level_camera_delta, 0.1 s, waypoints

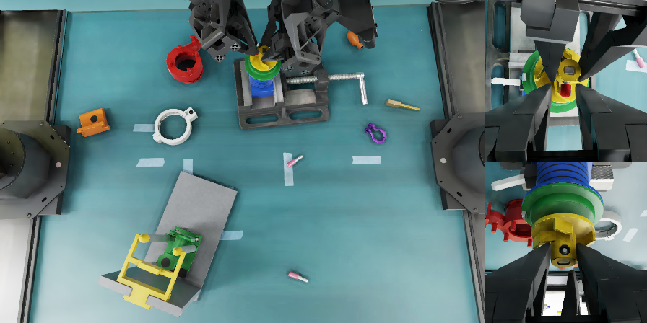R 32 515 318, -50 87 -5, 9 0 -100, 18. L 7 503 322, 62 76 -16, 8 -27 -96, 18. Camera 673, -2 97 23, 100 2 0

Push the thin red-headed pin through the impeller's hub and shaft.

R501504499500500500487 L497505496500500502501
